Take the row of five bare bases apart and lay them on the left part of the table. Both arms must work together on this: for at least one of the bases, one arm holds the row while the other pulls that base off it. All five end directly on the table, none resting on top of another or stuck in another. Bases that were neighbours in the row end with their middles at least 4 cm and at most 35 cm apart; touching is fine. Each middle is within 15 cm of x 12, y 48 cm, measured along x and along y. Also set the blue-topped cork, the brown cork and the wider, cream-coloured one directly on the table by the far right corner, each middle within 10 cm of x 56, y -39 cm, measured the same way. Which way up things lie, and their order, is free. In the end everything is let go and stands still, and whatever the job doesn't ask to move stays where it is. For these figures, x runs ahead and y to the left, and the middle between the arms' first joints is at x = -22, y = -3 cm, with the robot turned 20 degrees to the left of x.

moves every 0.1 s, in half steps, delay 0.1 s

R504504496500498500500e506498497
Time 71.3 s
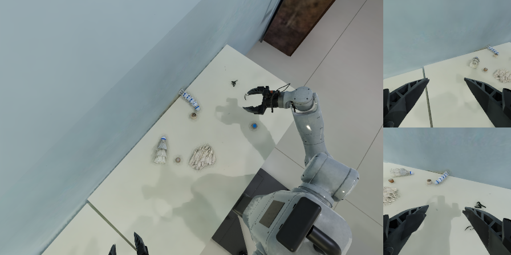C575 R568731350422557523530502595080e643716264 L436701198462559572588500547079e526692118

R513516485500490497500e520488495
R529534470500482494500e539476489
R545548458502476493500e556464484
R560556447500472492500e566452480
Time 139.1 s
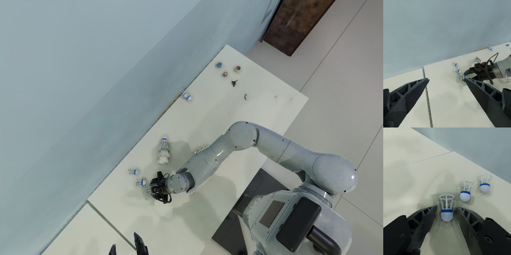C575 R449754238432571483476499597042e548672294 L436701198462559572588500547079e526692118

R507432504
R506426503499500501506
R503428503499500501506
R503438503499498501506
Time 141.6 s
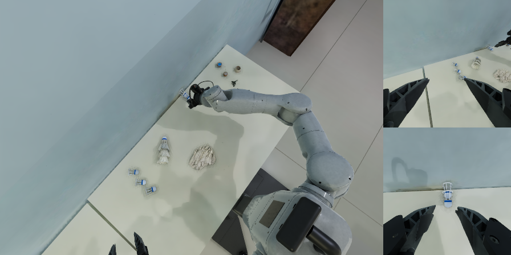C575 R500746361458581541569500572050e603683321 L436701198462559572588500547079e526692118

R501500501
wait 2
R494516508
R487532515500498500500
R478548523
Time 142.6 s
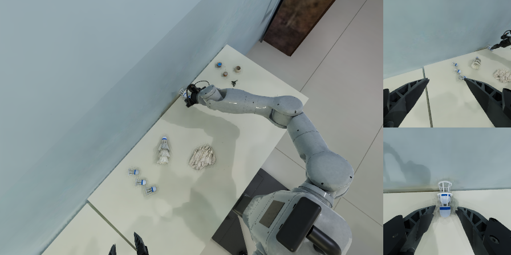C575 R494759368457581540568500573043e595686318 L436701198462559572588500547079e526692118

R496506504501500499460
R499498501500500500471
R499498501500500500487
R499500501501500501487
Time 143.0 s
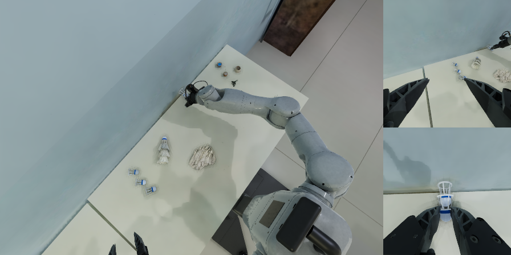C575 R494759368457581540568500573022e593686318 L436701198462559572588500547079e526692118

R500500500501500501487
R493498504503500503490
R487498509504500504490
R491496508510500510490
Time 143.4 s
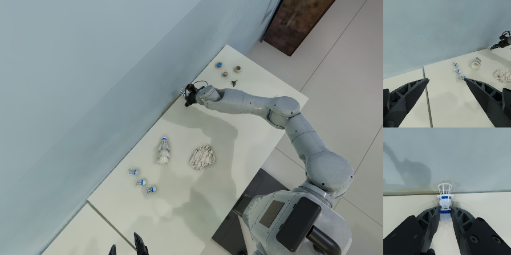C575 R493758369456579541568500573022e594687318 L436701198462559572588500547079e526692118

R496494504514498515490
R499494501516498518490
R497490503518500519490
R497488503518500519490
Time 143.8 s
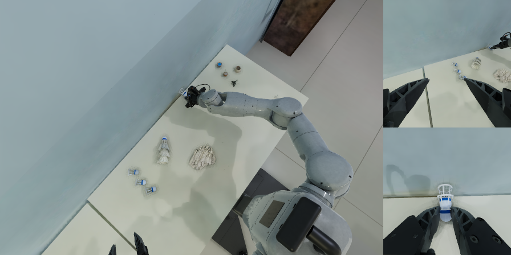C575 R492758369446568550568500573022e599689317 L436701198462559572588500547079e526692118

R497484503518500519490
R500472500518500519490
R503460497516500520490
R507448493516500520490
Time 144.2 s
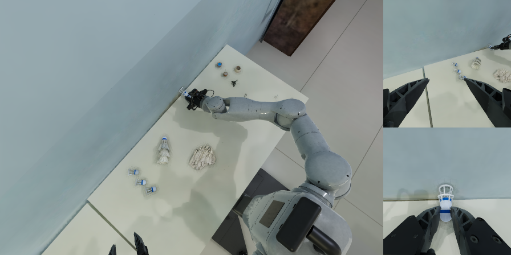C575 R492752369438553557568500573022e605690317 L436701198462559572588500547079e526692118

R513446491518500519490
R516448488516500518490
R516452488515500516490
R513448488516500518490
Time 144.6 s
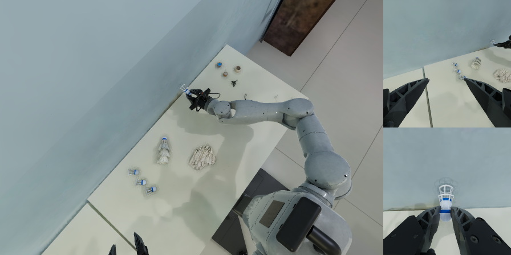C575 R494742368433540563568500573022e611689318 L436701198462559572588500547079e526692118

R513448488516498518490
R513458488514498515490
R512466492511500512490
R506484495505500506490
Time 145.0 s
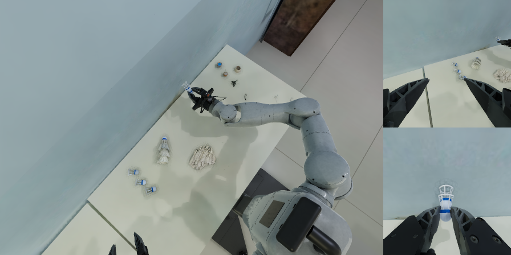C575 R496733366429525566568500573022e616688318 L436701198462559572588500547079e526692118

R503496497
hold
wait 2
R492502488500498500490e497502500
R463510458494490503490e482506501
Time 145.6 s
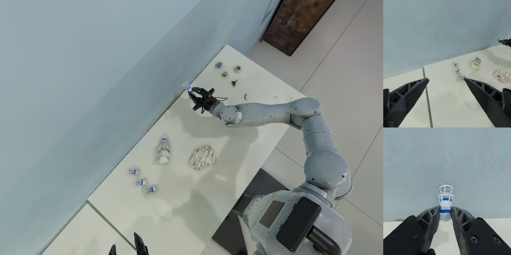C575 R496733364428524565567501574022e614689317 L436701198462559572588500547079e526692118

R424518410490476507490e459510500
R387520362487466509490e436512499
R369520321485456511490e417510496
R359510278485446511490e401506494
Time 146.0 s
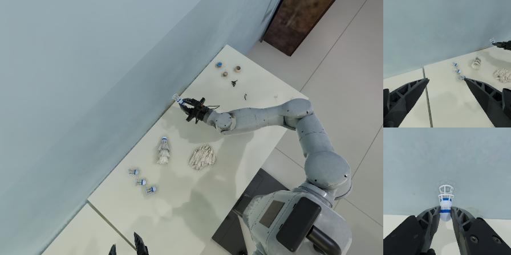C575 R474737334412524542545513588022e602690316 L436701198462559572588500547079e526692118

R367502252488442511490e389496489
R379494230493436510490e379486482
R405490219497432508490e375476474
R436488226503430509490e378464469
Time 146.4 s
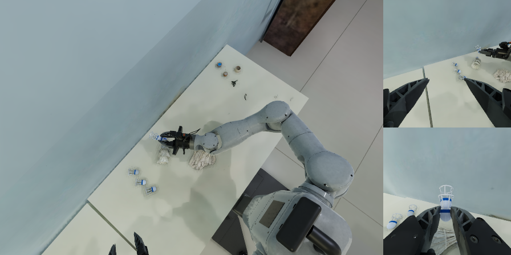C575 R453736280402519497501520598022e580687312 L436701198462559572588500547079e526692118

R470496241508432506490e382454462
R497504271514436503490e391446457
R516512302520438504490e403442451
R527518344523446504490e415444450
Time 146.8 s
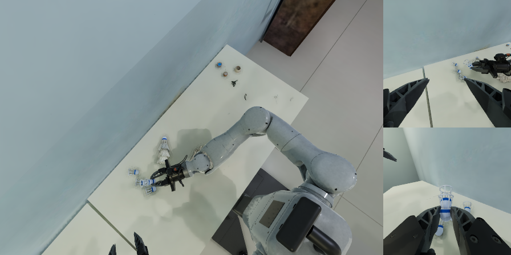C575 R452737239410518460462513592022e562680305 L436701198462559572588500547079e526692118

R532522382521454502490e432448454
R531522413518462502490e448456459
R523520446515472502490e462466467
R514512471511484500490e478478479
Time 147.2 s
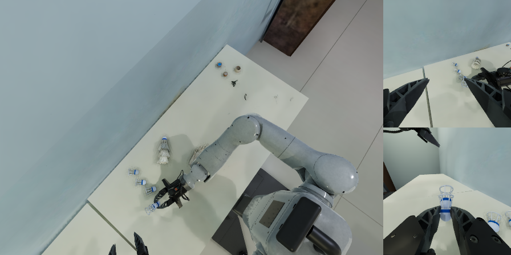C575 R459742219424523439438502578022e551671298 L436701198462559572588500547079e526692118

R505504490506494500490e492488491
hold
hold
hold
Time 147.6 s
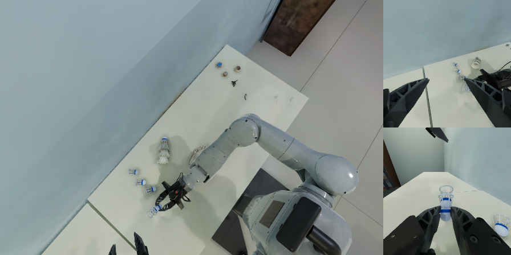C575 R459742219425524439437500577022e549669296 L437701199463559572589500546079e526690118

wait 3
R500504500501500499490 L503512503497510500500
R500506500504500496490 L505522506496520501500
R500508500506500495490 L504532504493522501500
R500506500506500495490 L504534502492522500500
R501508499504500493490 L506534503492522500496e476462489
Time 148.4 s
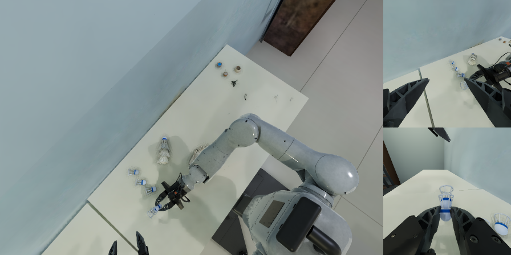C575 R459744219426529439437500577022e549668296 L438705200472561574594502533079e523687116

R500510500506500492490 L504534504492522500500e475464491
R500510497507500490490 L507536504492524500495
R500508497509500492490 L506534503492524500500
R500508497507498493490 L506532503492522500500
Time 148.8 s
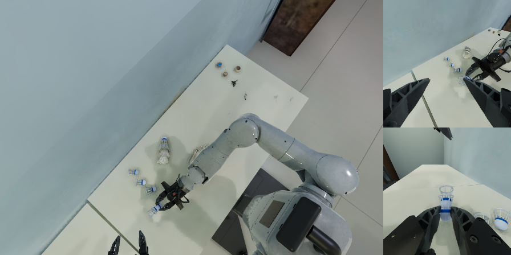C575 R459747219428538442437500578022e548666295 L439712201486565575599505514074e517680115

R499508499506500492490 L506532503493522501500
R499510499506500492490 L506534503493524501500
R497508500507500493490 L506534503492524500500
R497508500509500492490 L504532504492522500495
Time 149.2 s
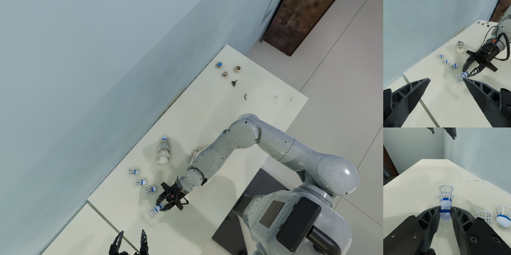C575 R460749219431544443437500577022e547664294 L440717202496568573600506499074e512676116

R497508500507500490490 L506532503492522500495
R496506498506500492490 L506532503492522500495
R497508500507500493490 L504532504493524501500
R497508500507500493490 L504532504493524501500
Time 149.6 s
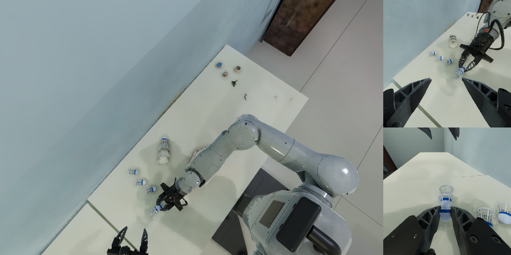C575 R460751219434551446437500577022e545663292 L441723204508572569598507482068e504670118

R497508500507500493490 L506532503492522500500
R496508501506500492490 L506530503492522500500
R497506500507500490490 L506530503493524501500
R496506501509500492490 L506532500492524500495
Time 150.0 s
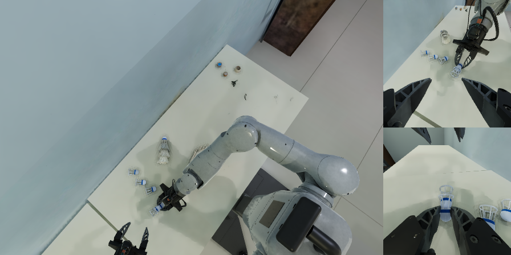C575 R460754219438559448437501577022e544661290 L442728205518575564593507465068e496663123

R496504498507500493490 L506534500492522500495
R497506500507500493490 L506534500490522501500
R497506500507500493490 L506536500490522501500
R496504498506500492490 L506534500492522500500
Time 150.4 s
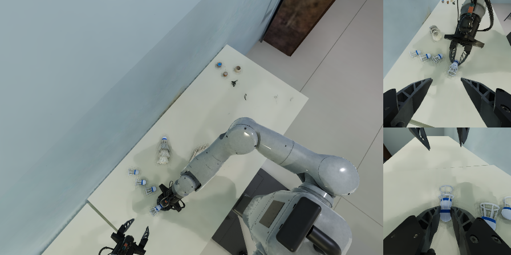C575 R460756219442566452436500577022e543660288 L443735206528578555585506448063e487654131

R496504498506500492490 L507534499492522500500
R496504501507500493490 L506534500490524501495
R497504500507500493490e499506496 L506534500490524501495
R497504500507500493490e500510497 L504532502493520501500
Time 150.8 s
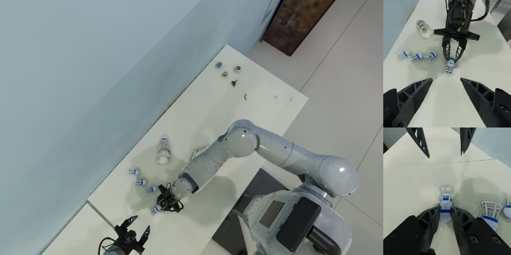C575 R460757219446571455436499577022e542659286 L444740207535581546576503435059e481649139

R497502497503502494490 L503526500494516500500
R496504501503502494490 L503520500494514500500
L500512500497508500500
L501510501497506500500
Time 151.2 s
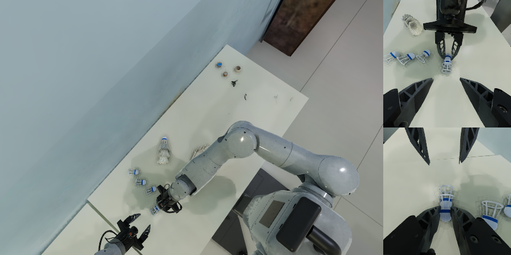C575 R460758219448574458437500577022e541660285 L445744207539583540570501428059e477648146

R501502499503500497490 L501510501499508501500
L501508501499510501500
R499500499503500497490e503514503 L500510500497508500500
R499502501e504516504 L501510501497508500500
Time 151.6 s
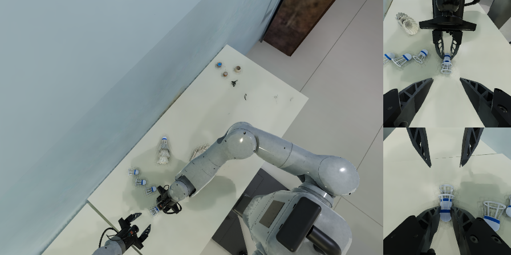C575 R460758219450576459436499577022e541660285 L445746207541583537566500425059e476648149

R499502501500502497490 L501508501497508500500
R498502504 L500504500
R498502504
hold
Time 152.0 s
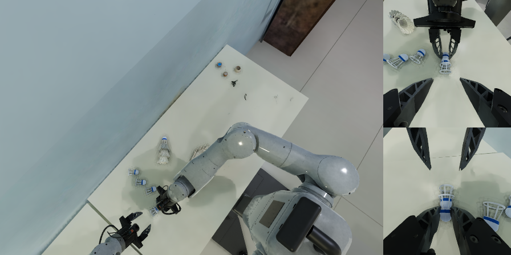C575 R460758219450576459437500577022e541661285 L445747207542584534563499423059e475648151

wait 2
L508514509
L516526518
L527542526
L531550531
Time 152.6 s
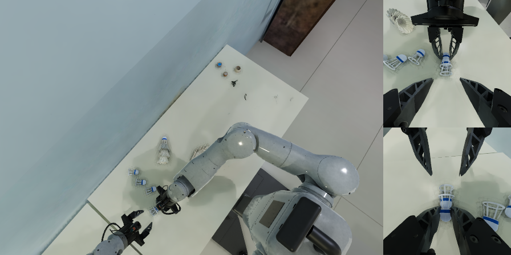C575 R460758219450576459437500577022e541661285 L447751211542584535563500423059e474649153

L529546522
Re504512507 L524536514
Re504512507 L513520505500500500461e495492518
L507508502500500500461e497488514
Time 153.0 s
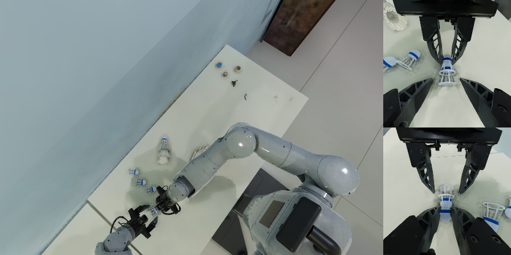C575 R460758219450576459437500577022e542662285 L452758215542584535563500423047e473651156

L500502494499500501473
L500500497500498500486
L500500500500500500486
L500500500500500500486
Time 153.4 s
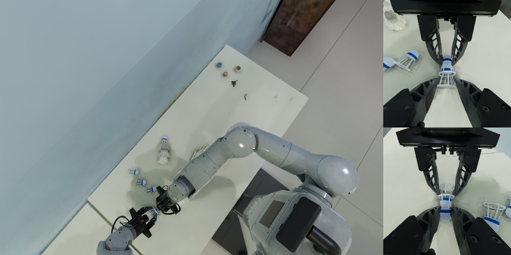C575 R460758219450576459437500577022e542663286 L452758214542584535563500422035e472650157

L489498491
L478496479
L462498467
L453498462
L456504464
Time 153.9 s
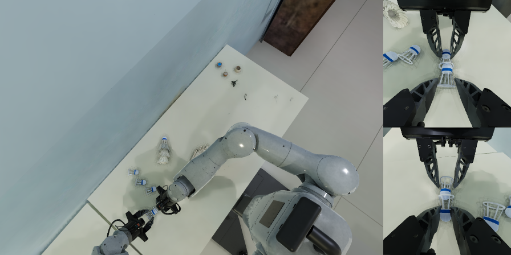C575 R460758219450576459437500577022e542663286 L445757208543584535563500422035e472651159

L464506473e493508525
R500500500500500500523e504510504 L481506485497498500522e495502521
R500500500500500500523e504510504 L492506488496500501522
R499498496497500500517 L500504494497500500516
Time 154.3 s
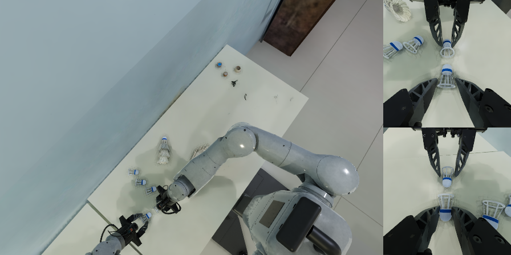C575 R460759220451577460437500577041e542664286 L441758206542584535563500423053e471652161

R496494493
R495494494
R493492496
R493492496
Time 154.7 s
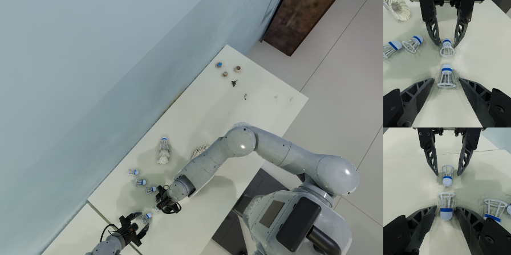C575 R460759220451577460437500577043e543664287 L441758206542584534563500422055e471652161

R497480497 L499488496
R499466499 L497474497
R500448500 L493456498
R501438501 L492446497
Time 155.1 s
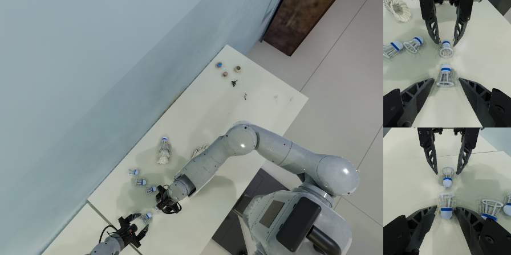C575 R461755220451577460437501577043e543661289 L441754205543584533563499422055e472650160

R505434506 L489442494
R507434507 L486442494
R505444506 L487452495
R503452503 L490462498
